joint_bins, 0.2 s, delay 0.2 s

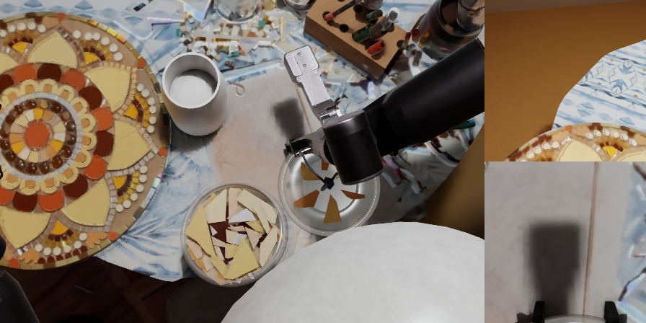R joints 68 55 -117 -124 128 -12 -66, 270 -195 15, 27 -6 -96, -21 -98 0, 52. L joints -16 19 8 -103 -28 60 8, 563 233 178, 79 -12 -60, -14 -99 1, 69. Camera 165 15 1019, 13 -9 -99, -56 -83 0

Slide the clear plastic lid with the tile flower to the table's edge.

128 128 127 127 128 127 128 191 128 128 128 128 128 128 128 255
